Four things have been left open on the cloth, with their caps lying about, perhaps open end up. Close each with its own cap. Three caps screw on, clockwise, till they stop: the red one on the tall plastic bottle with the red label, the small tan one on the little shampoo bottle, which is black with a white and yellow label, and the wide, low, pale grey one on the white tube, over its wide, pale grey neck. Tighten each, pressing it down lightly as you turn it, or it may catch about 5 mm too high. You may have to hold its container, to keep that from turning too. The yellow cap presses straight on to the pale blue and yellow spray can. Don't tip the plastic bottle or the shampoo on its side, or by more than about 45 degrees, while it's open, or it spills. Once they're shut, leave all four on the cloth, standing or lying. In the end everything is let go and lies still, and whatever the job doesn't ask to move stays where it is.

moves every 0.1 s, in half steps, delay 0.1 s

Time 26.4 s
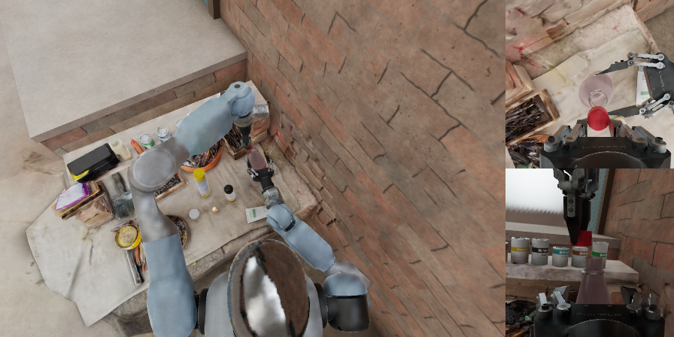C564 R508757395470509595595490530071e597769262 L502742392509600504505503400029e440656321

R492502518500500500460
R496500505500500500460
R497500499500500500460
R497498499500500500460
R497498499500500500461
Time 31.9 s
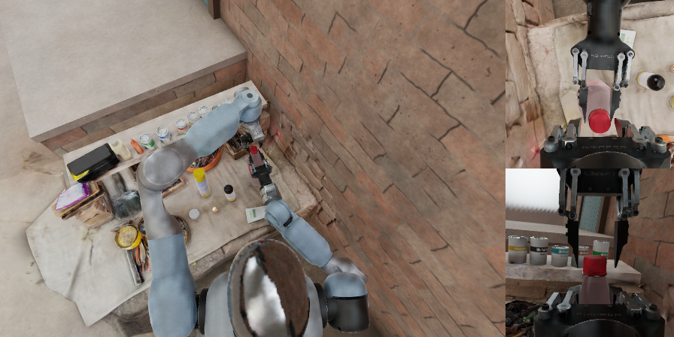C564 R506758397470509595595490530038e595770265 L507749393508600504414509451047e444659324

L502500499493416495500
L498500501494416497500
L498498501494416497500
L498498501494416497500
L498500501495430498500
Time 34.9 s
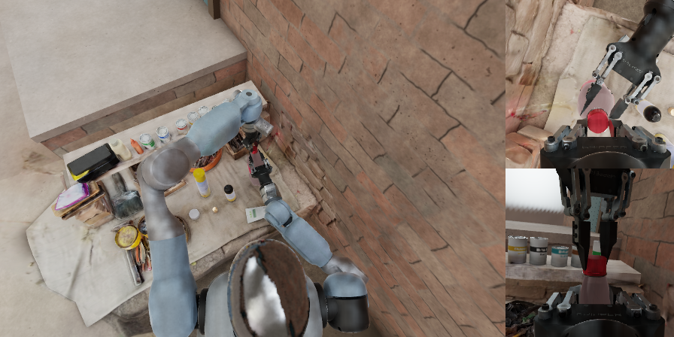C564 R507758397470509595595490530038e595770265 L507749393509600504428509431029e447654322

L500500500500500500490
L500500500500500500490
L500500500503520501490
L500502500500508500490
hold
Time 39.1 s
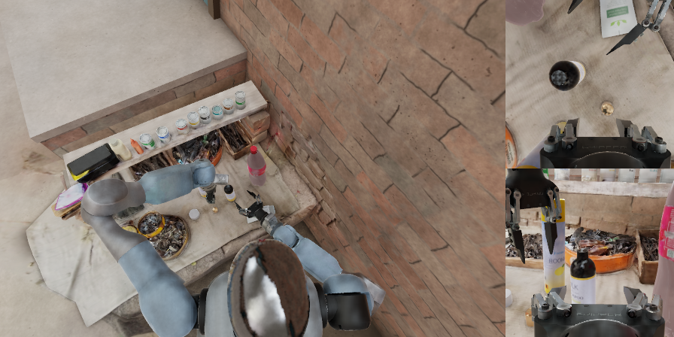C564 R490808362437531571574496567079e606766251 L461806357503600503500503400052e403679309

R464550518498498492500e451522515 L492592477495492503500
R485524518 L498546492e519514517
R495508507 L499514498e513494511
L497498506
L497498504
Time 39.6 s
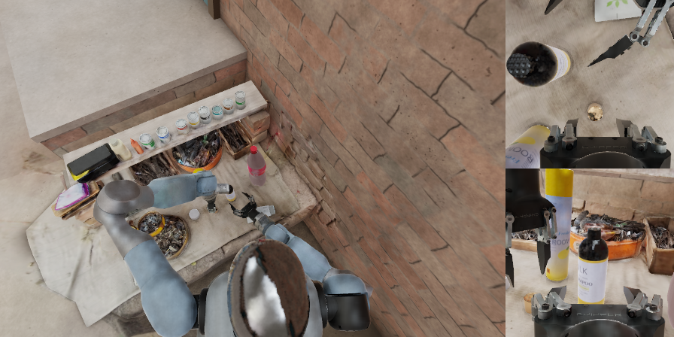C564 R484817364438535570573492568079e598770254 L459822353501600500505500400052e406689312

L498500501
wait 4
R485506515498500501500 L500522500
R468514529496500502500 L498544501
R461516537 L498560496
R465522540498500501500 L496562497e527524520
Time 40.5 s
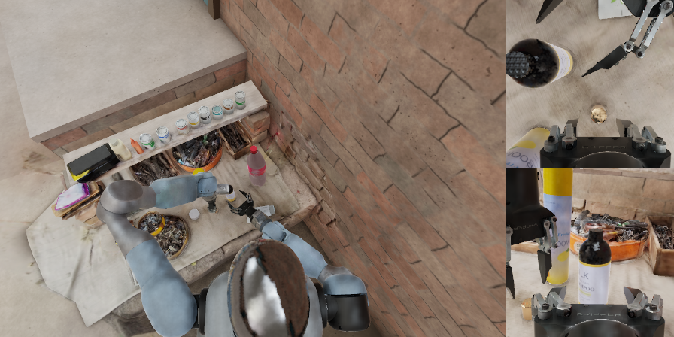C564 R480818368438536570573494568079e594771257 L459827353501600501505501400052e407691313

R474520532 L496550497e528512519
R481516524 L492538498
R491510512497500499460 L495522498500500500460
R497504504500500500460 L498510496500500500460
R501500502500500500460 L497502499500500500460
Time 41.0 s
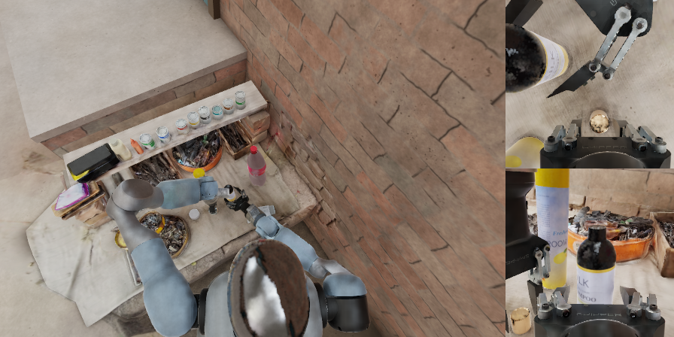C564 R474821374438536569573494568060e587773263 L459836353501600501505501400034e411695316

R500502500500500500460 L496502497498500501475
R500502500500502500460 L496502497498500501475
R502502499500502500460 L497502499500500500475
R502500499500500500460
hold
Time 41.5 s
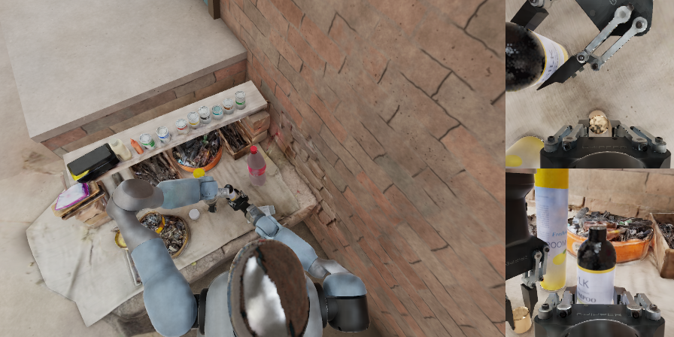C564 R474821374438536570573494568046e587773263 L459836353501600501505500400025e411694316

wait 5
L502472499
L502444499
L509404504498504496490
L519382501496508493490e489410488
L525374512499496489490e484410479
L525376512499482489490
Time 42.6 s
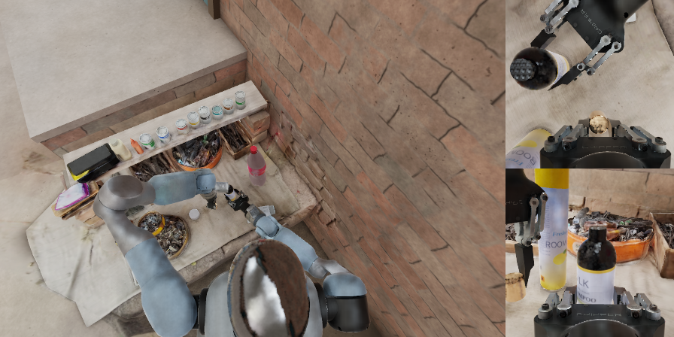C564 R474821374438536570573494568046e587773263 L461817352505600498503497400025e408681313

L515376519499470489490
L513372527500462484490
L523410558501456493490
L537448580499454503490e615398551
L529496573503472514490e625432561
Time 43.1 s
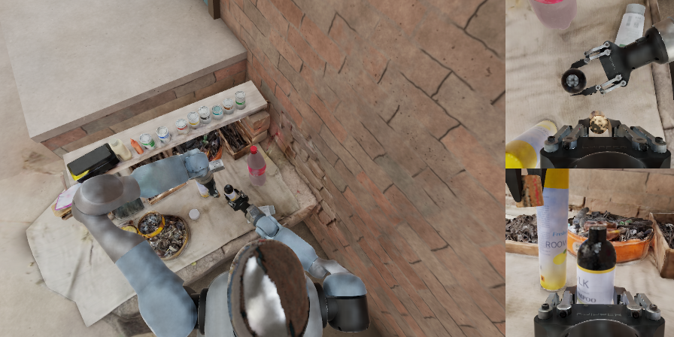C564 R474821374438536570573494568046e587773263 L469791359516599497536492407025e406666308

L510530556505482518490
L505530518500492509490
L500512504e522498511
L496498505e511492503
L497496504
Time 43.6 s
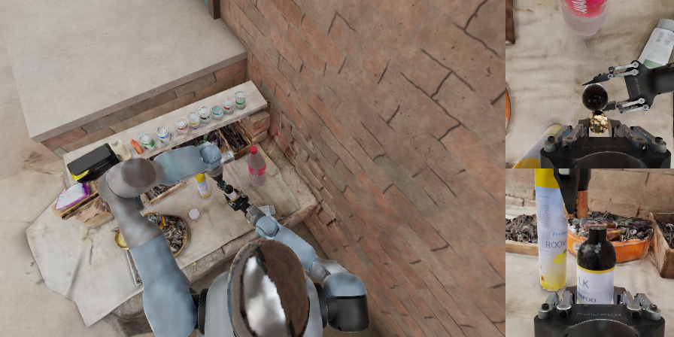C564 R474821374438536570573494568046e587773263 L472794367509600500546496411025e423660317

L500496504
L501496502
hold
hold
hold
hold
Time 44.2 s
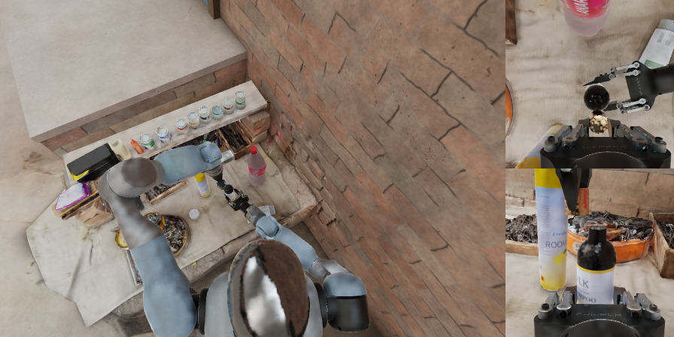C564 R474821374438536570573494568046e587773263 L472794368509600501546497411025e425659317

hold
L513502507
L526504513502500504490
L527506515e548490517
L524508510e552484515
L503510510
L499512507
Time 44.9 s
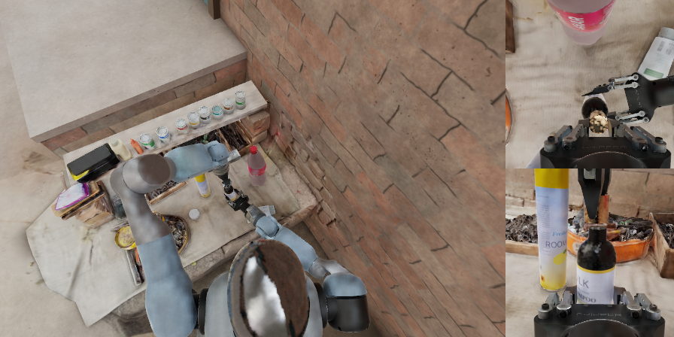C564 R474821374438536570573494568046e587773263 L477795370507600501546498411025e433657320

L499520503e532494508
L502524499e540494510
L496514502
L498504501
hold
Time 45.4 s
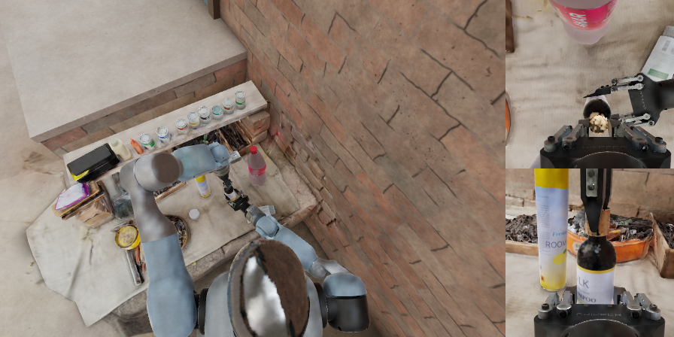C564 R474821374438536570573494568046e587773263 L478798370507600502546498411025e438657321

hold
L498504501
L500510500
L500512500503532501490
L500510500504564500490e518496504
L497506499505574502490
L497502499505574502490
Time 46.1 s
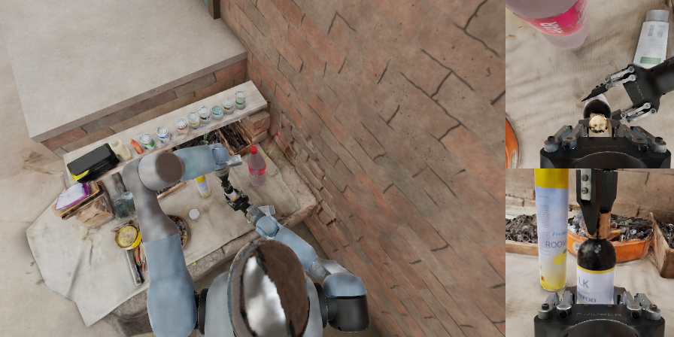C564 R474821374438536570573494568046e587773263 L477799371508600501517500402025e440656322

L499498498505576502490e483508498
L499498498505574502490e467514498
L501502497504572498490
L501506497503574501490
L499506498504574503490e483516502
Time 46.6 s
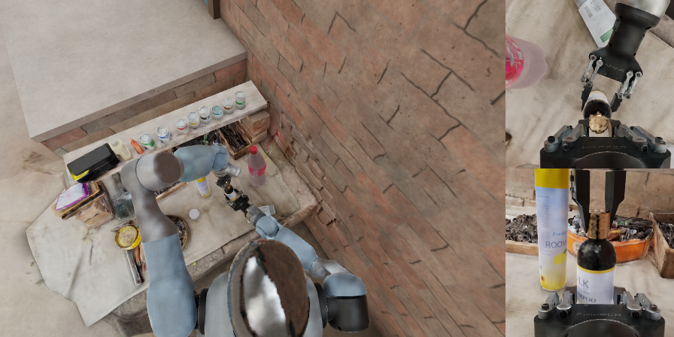C564 R474821374438536570573494568046e587773263 L476799371507600501448505414025e439657321

L499506498504574503490e469522501
L501508497504570498490
L501508497504572500490
L499508498503574501490e478520501
L499506498503574501490e468528500
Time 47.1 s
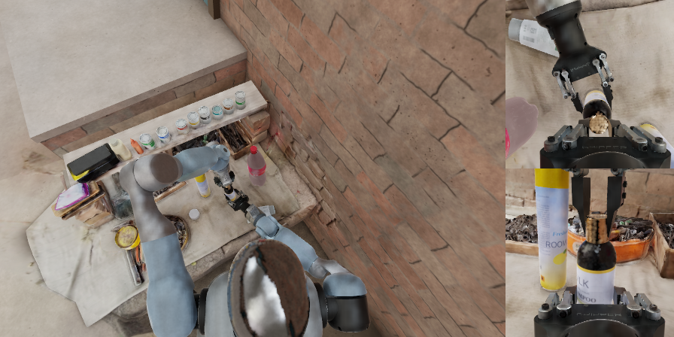C564 R474821374438536570573494568046e587773263 L476800372506600500405506470025e436659322

L501506497504572498490
L499506498504572500490
L498504496504572500490
L498502496503572501490e483514498
L498504496504572503490
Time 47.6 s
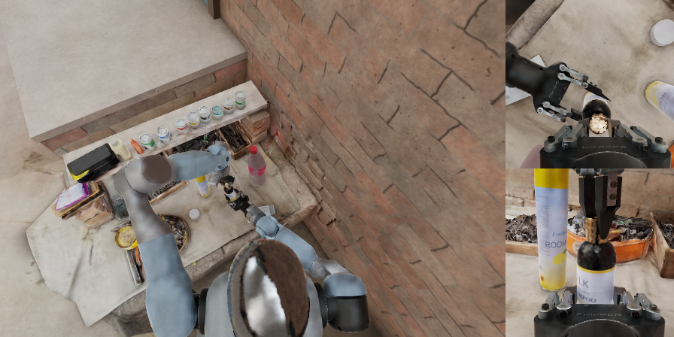C564 R474821374438536570573494568046e587773263 L477800373506600500408505539025e431663321

L499506498504572500490
L499508498504574500490
L500500500500500500490
L500500500500500500490
L500502500502522499490
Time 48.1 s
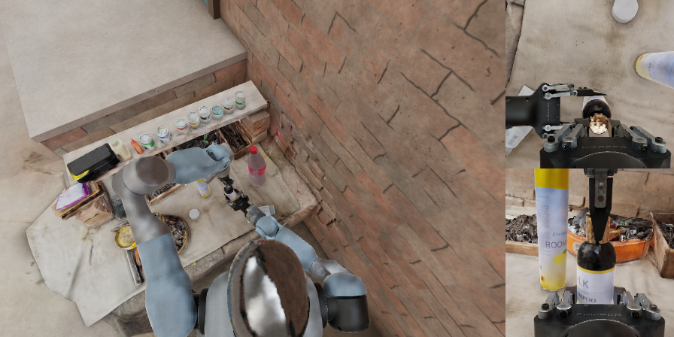C564 R474821374438536570573494568046e587773263 L477801373505600501433503574025e429665321

L500500500500508500490
hold
Le507492501
L501500502502516499490
L498502501503532501490e522482502
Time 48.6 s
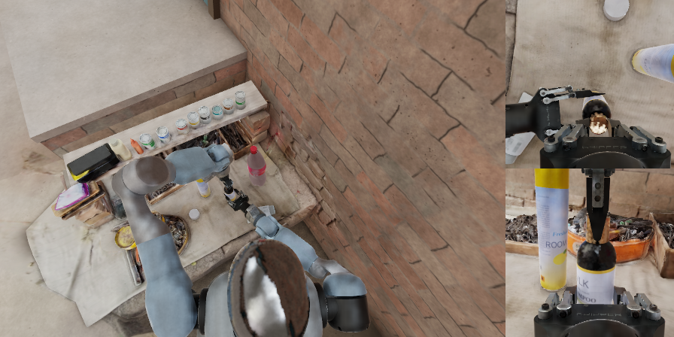C564 R474821374438536570573494568046e587773263 L477801373506600500441503581025e429664321

L500500500500500500490
L500500500500500500490
L500500500500510500490
hold
hold
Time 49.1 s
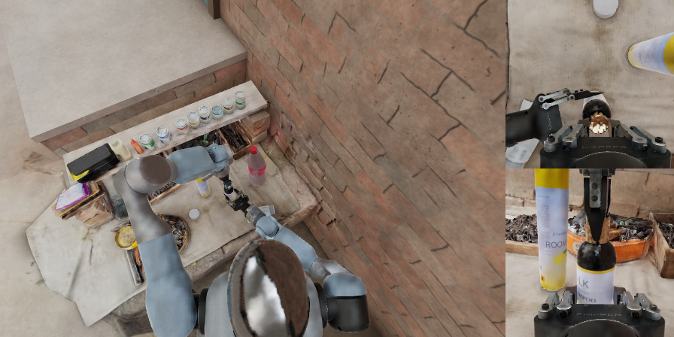C564 R474821374438536570573494568046e587773263 L477801373506600500447503584025e431663321

hold
hold
R500500500500500500524 L500500500500500500524
R500500500500500500524 L500500500500500500524
R500500500500500500521 L500500500500500500520
R500500500500500500507 L502500499502500499507
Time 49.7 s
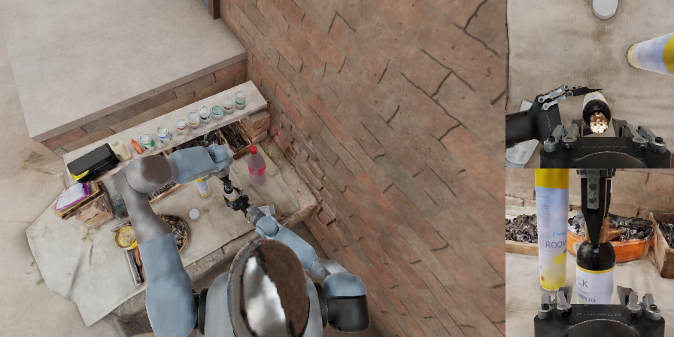C564 R474821374438536570573494568068e587773263 L477801373506600500447503585046e431663321

hold
hold
hold
hold
R520490478 L498474501
R538478456 L497450499
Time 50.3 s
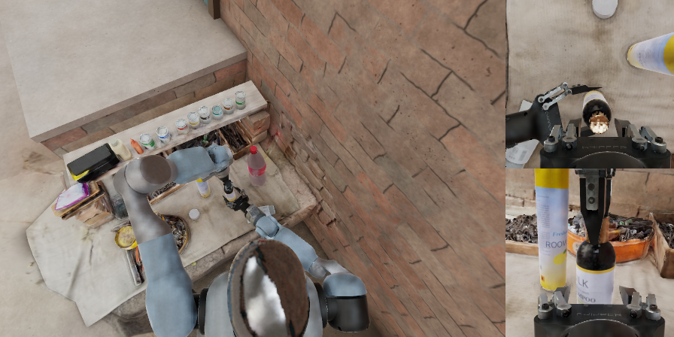C564 R475821374438536570573494568068e588772262 L477800373506600501447503585047e430662320

R548450446529492495500 L494424501505482488500e478436464
R545422445560484490500 L493414499508464477500e451430445
R536430450574478485516 L475424500515448473528
R522434461582474482516 L480440497519440469528
R519446472583472477511 L484454484518440467520e399490416
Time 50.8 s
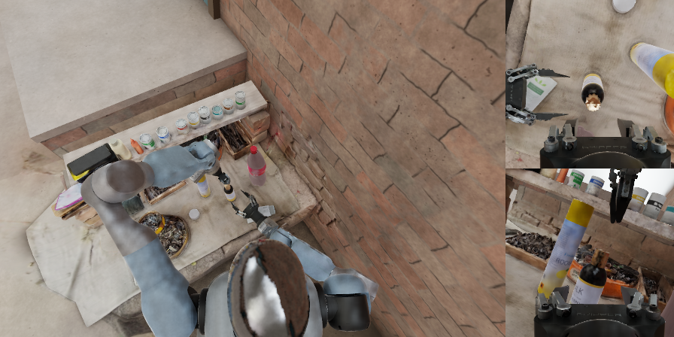C564 R485805362431508572562456565077e604767256 L474782375521597514424507565062e418651308

R521458477581472473500e520486528 L489456483520440466506e406502417
R519470480576472472500e516484537 L482472476516438466500
R518482488569472471500 L482486467513438465500
R515492494559472470500 L478508460507438467500
R512498498548472471500 L476524452500436466500
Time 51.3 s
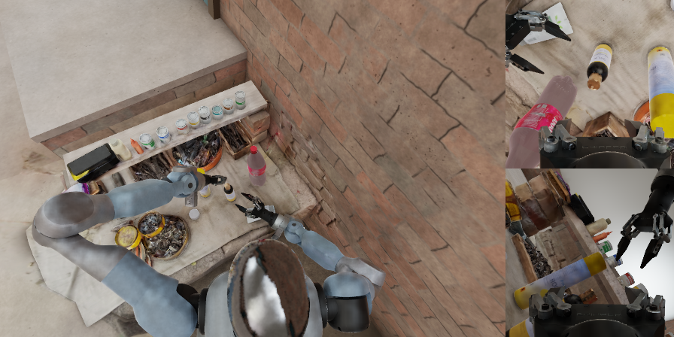C564 R489796355412484545531409528083e610762266 L468773372531583547405528515075e394656289

R511506494550466466500 L467550448490436469500e444580456
R511510494554462461500 L462566443483436473500e454582466
R516518500556454456500e518434604 L456572449478434476500
R515524498555448451500e512422617 L455576452472434479500
R522530506553444450500 L449576462469436485500
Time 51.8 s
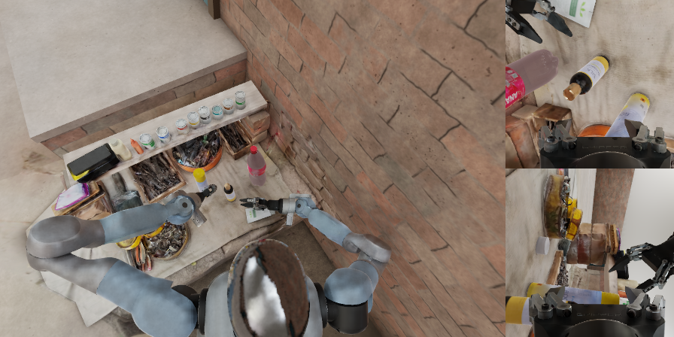C564 R493801352401510501490403479083e614748289 L456789358518583553429548448075e383673280

R524532503550440450500 L444576469468436488500
R529534507549438448500 L442570477467436491500e499550514
R531530506547438449500e462396610 L443568479464436492500e502550517
R539526504547438449500e459388600 L445560487464436492500
R550526500550434450500 L445558491464438492500
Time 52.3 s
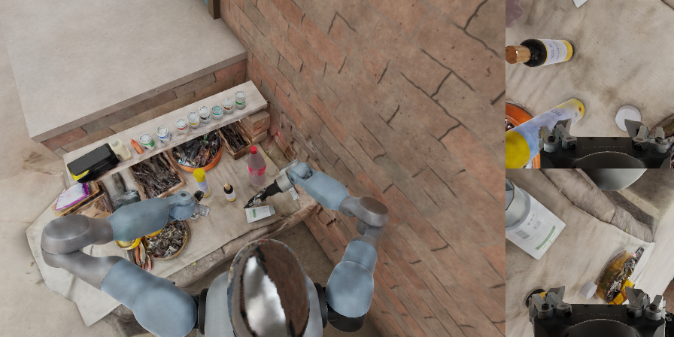C564 R502811352429562466476434429083e608726314 L442806349501596528478527406075e383684284

R555516497551436451500 L448554492461438492500
R556510494552438453500 L448554492461438492500
R553500493549448461500e488402532 L462554502475458496500
R549496489546456468500e494408522 L477556504487478498500
R552496487543462470500 L492536498493492499500
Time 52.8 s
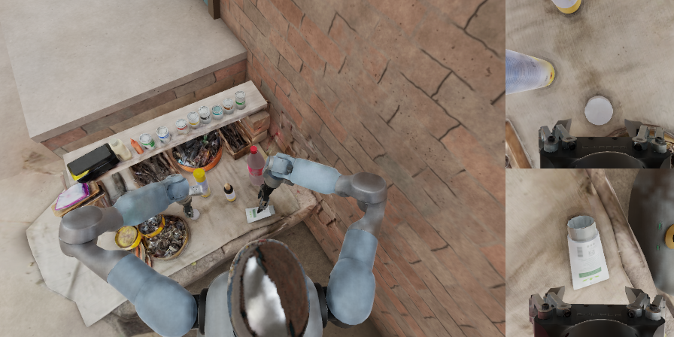C564 R517814353477595480501480402083e602703326 L433819347502600501521501402075e387690291

R547498486539466472500 L496512500
R529514486526478481500 Le509482513
R516530487515486490500 Le510476515
R511524494506494494500
R504508495e493492504
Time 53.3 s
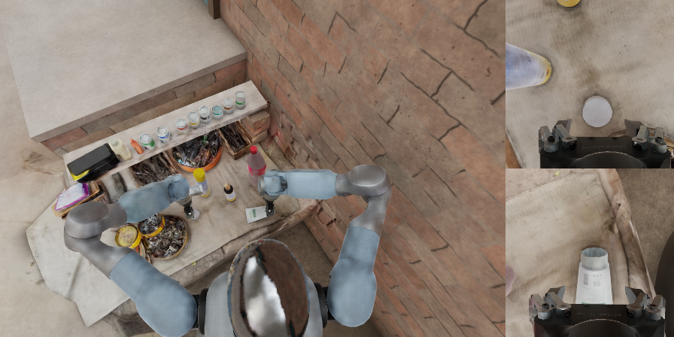C564 R524817352494600499517500401083e600693328 L433821348501600500522500402075e389690294

hold
hold
hold
hold
hold
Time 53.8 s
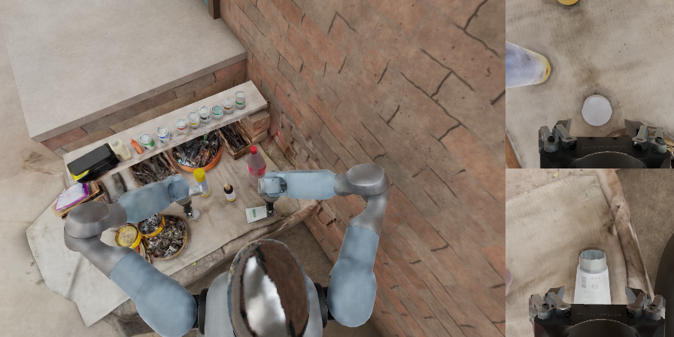C564 R524817351494600499517500401083e599693329 L433821347501600500522500402075e389690294

hold
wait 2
R496522500 L502522499
R494546501 L502546499
R496562497 L501560493
R500564500500498500500e462510514 L499560494
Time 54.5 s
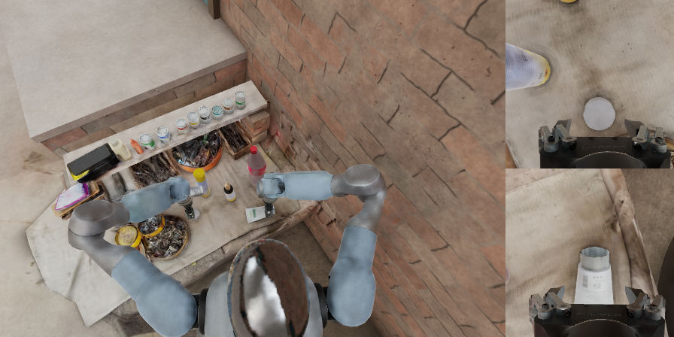C564 R523824352494600499518500402083e597696330 L433828348501600500522500402075e391692296

R500552500e460496515 L499548498
R507538505 L499538498e518508520
R506518506501502497460 L500520500500500500460e512498514
R502508499499502498460 L495506498501500502460
R502502499500500500460 L496500500500500500460
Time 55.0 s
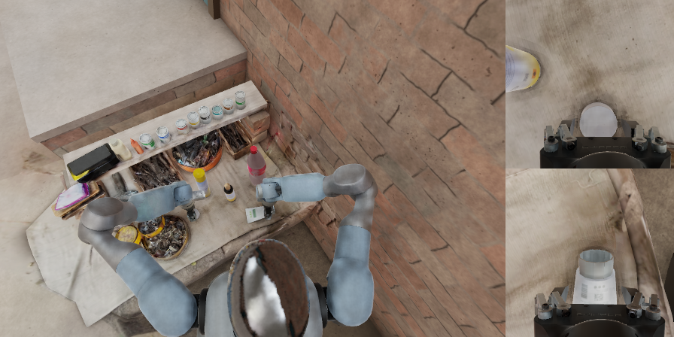C564 R522832352494600499518500402066e591698332 L433836347501600500522500402057e394696300

R502502499500500500460 L499500498500500500460
R502502499500500500460 L499500498500500500460
R502502499500500500460 L499500498500500500460
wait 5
R496474497498502501490 L500488500
R493446495497504504490 L500476500
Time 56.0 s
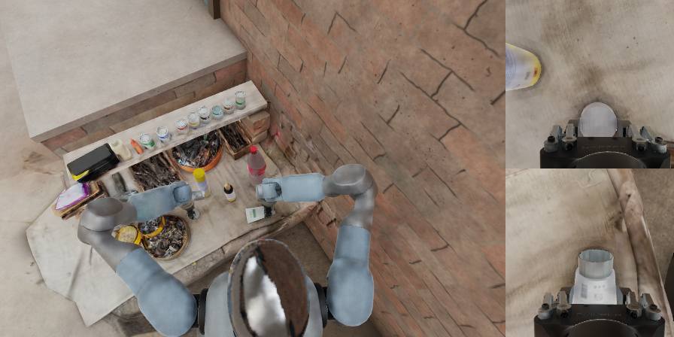C564 R523831351494600499518500402058e592698331 L433835347502600500522500402049e393695299

R443442479485518522490 L499460503
R397452463473534538490e519498494 L499450498502498499490
R383460457467546543490e518518492 L501448493506496494490
R386460467469552542490 L503450485508494489490e471458459
R385456474465560540490 L505450479510492485490e467460448
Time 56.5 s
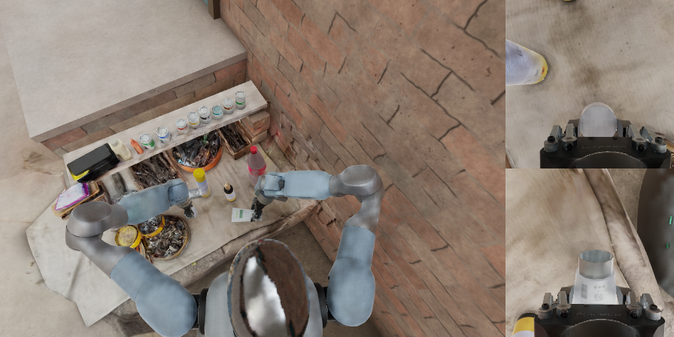C564 R503820343466593484492481402058e597699329 L433825346504600503524501403049e388690293

R383450471458564537490e524558478 L502450478512492484490
R390448478456568529490e513550482 L505454472512492484490
R400452484455570522490 L508454473512492484490
R411460487454570516490 L513454474513492482490
R421468489453570510490 L512454475513490482490
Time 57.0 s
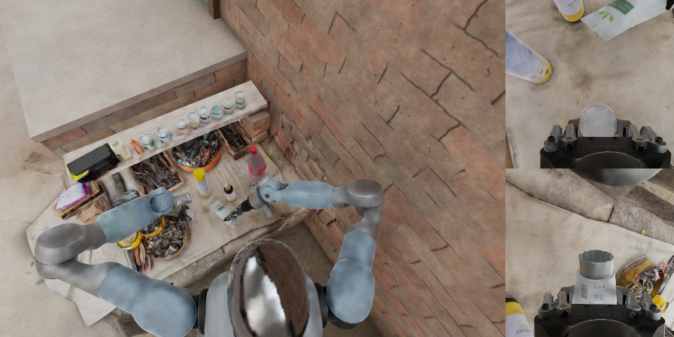C564 R474809336431572487445437445057e603716323 L434812339519597515533508406049e378685271

R432474496452570504490 L512454475513490482490
R440480499450570500490 L514452476514490481490
R450486505449568498490 L514454476514490481490
R458492507448566497490 L516454475514490481490
R467496514448566497490 L519454476513490479490
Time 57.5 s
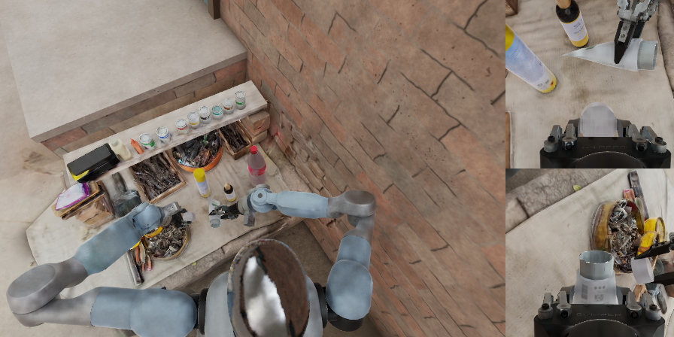C564 R463807337429571501430430515057e600728318 L436802333531591528543513411049e373688247

R470496516446566498490e474562473 L521454477513490479490
R478496519441564501490e476566465 L525456484514488481490
R479492516437562505490 L531460485516488480490
R485490518449548507490 L526486497511494487490
R486486512461534508490 L517512506502498495490
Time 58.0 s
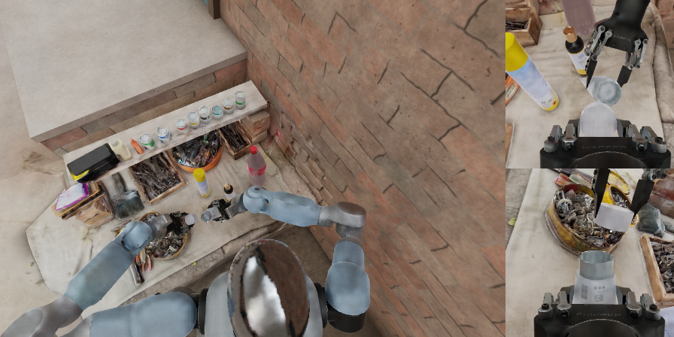C564 R457806339431573502462461584057e595742312 L442792329543579543554516417049e375693225

R490490508480516504490 L511514503
R494492506496504502490 L500508500
R495492503 L497504499
R495492503 L497504499
R496492505
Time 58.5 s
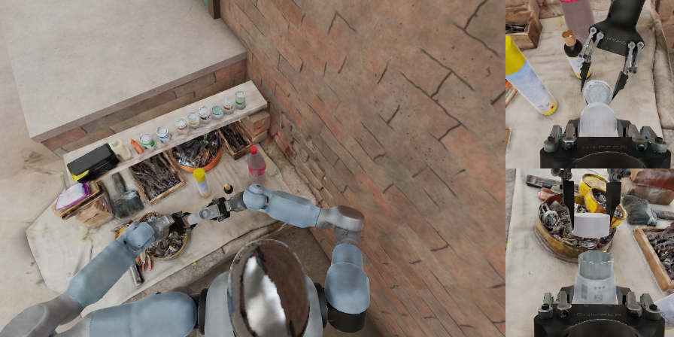C564 R456806340431572500468469590057e593745310 L444793329544579543554514417049e374693227

R496492505
R495494503
R496496502
hold
hold
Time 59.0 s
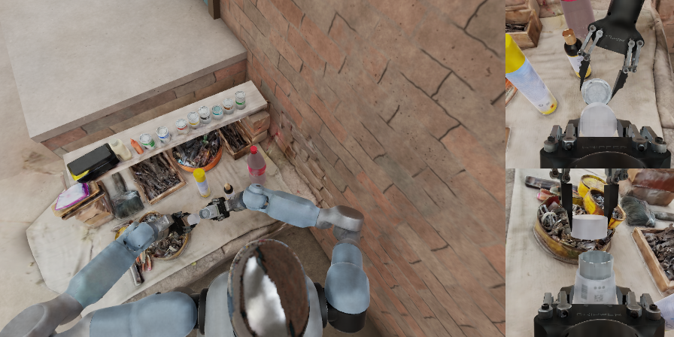C564 R455805340430572501469469590057e593745310 L443794329544579542554514417049e374692229

hold
L517490511
L537482521
L542482522
L536490519
L521502513
L513508507
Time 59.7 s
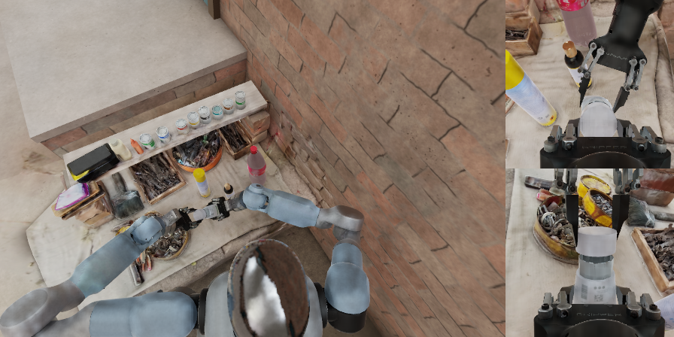C564 R455805340430571501469468590057e593745310 L450792334544579543555514417049e373690236

L507512505
L507516505
L508516507
L508516507
L506510503
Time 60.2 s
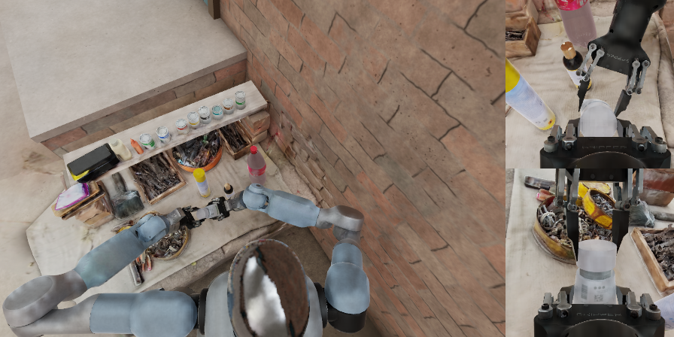C564 R455805340430571501469468590057e593745310 L452795336544579543554514417049e373689243

L503504501
hold
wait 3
L503502501
L503504501515526515490
L503504501527552528490
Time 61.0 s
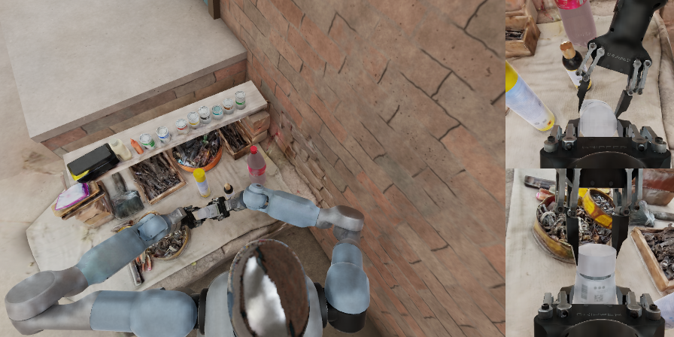C564 R456805340430572501469468590057e593745310 L453796337544579543550518415049e373688246

L502504499531558531490
L503504501531560531490
L503506501531560531490
L503504501531558531490
L503504501531558531490
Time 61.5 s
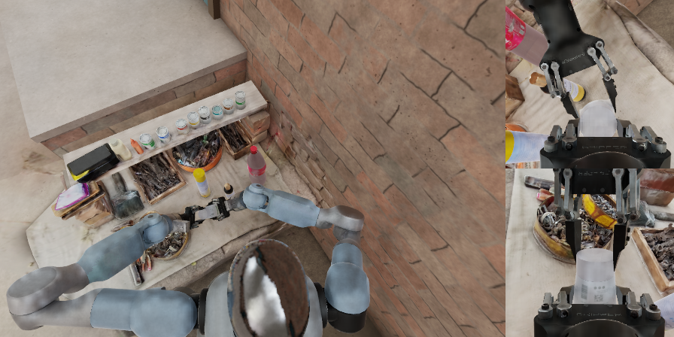C564 R456805340430572501469468590057e593745310 L453797337544579542485552416049e373687249

L503504501531560531490
L503504501531560531490e499510498
R496496497 L502502499531560531490e499512494
R495496496 L502502499533558530490
R495496496 L502502499533558530490
